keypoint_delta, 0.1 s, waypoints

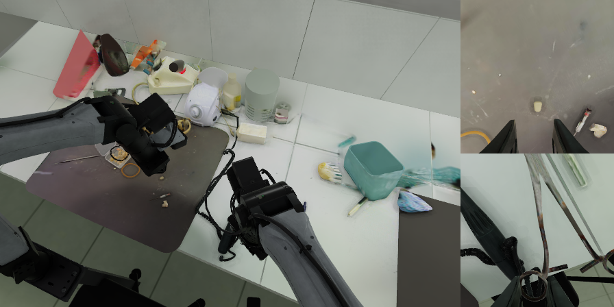R 46 619 130, -5 100 4, 64 6 -76, 20. L -190 651 321, 11 99 8, 64 -1 -76, 27. Camera 720, 0 88 48, 100 0 0

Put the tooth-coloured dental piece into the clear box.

R538496480502500497496500505 L508527501486503489485503489
